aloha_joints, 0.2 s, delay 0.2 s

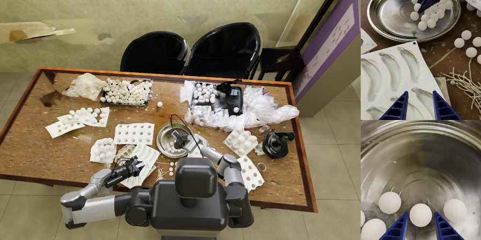R joints -57 -14 55 -61 -44 45 -86, 483 79 20, 40 46 -79, 76 -65 0, 34. L joints 39 90 -5 -118 -5 -18 34, 276 298 135, 54 -58 -61, -73 -68 0, 31. Camera -90 9 1426, 48 3 -88, 1 -100 -2
[0.681, 1.579, -0.089, -2.057, -0.081, -0.307, 0.596, 0.29, -1.001, -0.246, 0.956, -1.068, -0.763, 0.790, -1.497, 0.33]

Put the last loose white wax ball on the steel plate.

[0.681, 1.579, -0.089, -2.057, -0.081, -0.307, 0.596, 0.29, -0.997, -0.271, 0.955, -1.122, -0.757, 0.818, -1.472, 0.30]
